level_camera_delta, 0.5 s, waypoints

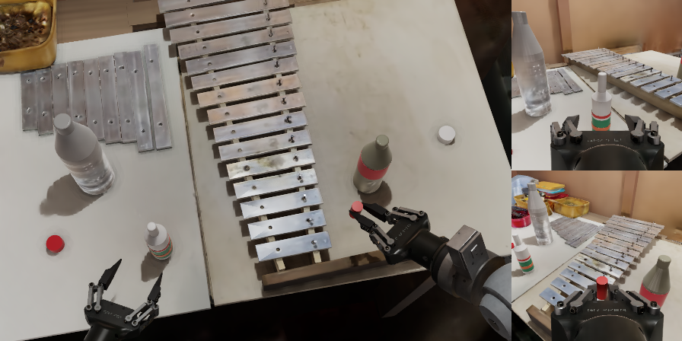R 164 974 324, -60 52 61, 71 0 70, 17. L -194 1052 244, 29 37 88, 95 0 -32, 73. Camera 1153, 0 93 37, 100 0 0

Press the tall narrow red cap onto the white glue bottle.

R309479443500498501483 L500500500500500500498
